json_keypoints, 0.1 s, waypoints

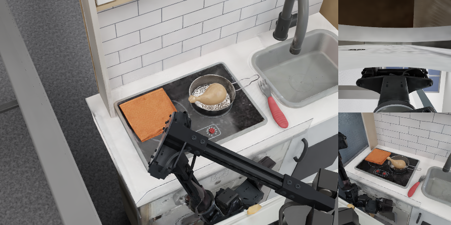R 164 -37 -60, 33 -95 1, 1 1 100, 56. Camera -158 331 766, 53 -24 -81, -41 -91 0
{"arm": {"points": [124.5, 76.7, -60.7, 163.1, -37.1, -97.8, 164.0, -36.4, -22.3]}}

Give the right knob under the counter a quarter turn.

{"arm": {"points": [120.8, 93.0, -45.4, 153.9, -19.5, -91.0, 154.9, -24.3, -15.1]}}
